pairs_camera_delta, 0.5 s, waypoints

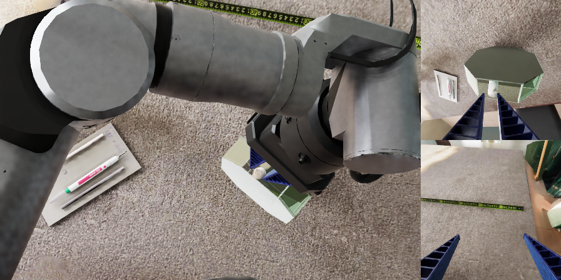R 306 -45 690, 7 -63 77, 100 7 -3, 103. L 71 41 725, -26 25 93, 74 67 2, 22. Camera 860, 0 -27 -96

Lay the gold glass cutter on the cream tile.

L: position x=-2 y=+1 z=+10 rotation rx=-4.3 ry=+4.4 rz=-1.2 grip=-1
